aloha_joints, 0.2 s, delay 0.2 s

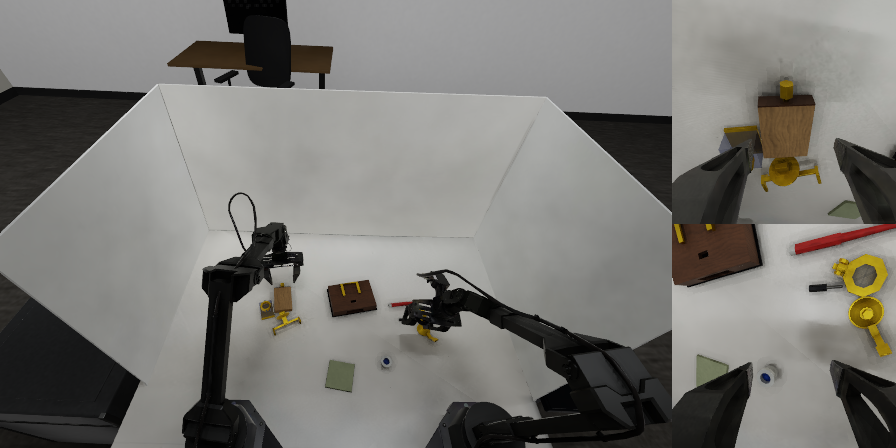R joints 7 -8 51 29 37 -11, 277 -191 131, 18 34 -93, -2 -94 -34, 68. L joints -8 42 -17 -2 78 -16, 457 220 73, -25 -2 -97, 14 -99 -2, 68. Camera -114 69 943, 70 -3 -72, -1 -100 3
[-0.141, 0.729, -0.291, -0.043, 1.358, -0.276, 1.00, 0.124, -0.136, 0.882, 0.501, 0.643, -0.194, 1.00]

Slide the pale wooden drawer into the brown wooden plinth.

[-0.141, 0.772, -0.318, -0.024, 1.362, -0.294, 1.00, 0.124, -0.136, 0.882, 0.501, 0.643, -0.194, 1.00]
